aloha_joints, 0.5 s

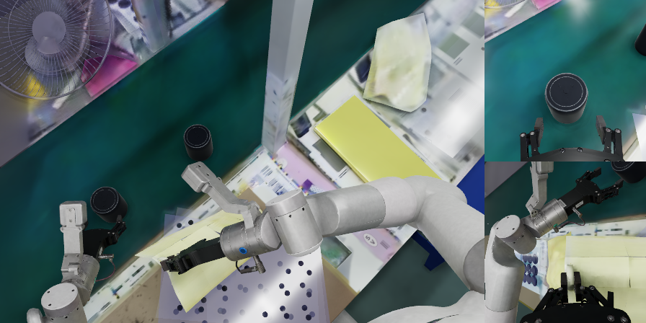R joints 33 25 -45 -124 122 17 -67, 389 83 267, 47 66 -59, 9 -69 -71, 8. L joints -35 29 36 -70 -25 33 -27, 605 138 92, 60 -51 -61, -65 -76 0, 70. Camera 208 80 1021, 28 -27 -92, -69 -72 0
[-0.609, 0.506, 0.632, -1.227, -0.444, 0.570, -0.473, 1.00, 0.569, 0.432, -0.782, -2.161, 2.134, 0.294, -1.178, 0.12]

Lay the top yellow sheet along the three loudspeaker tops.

[-0.609, 0.506, 0.632, -1.227, -0.444, 0.570, -0.473, 1.00, 0.644, 0.225, -1.099, -1.937, 1.882, 0.165, -1.247, 0.00]
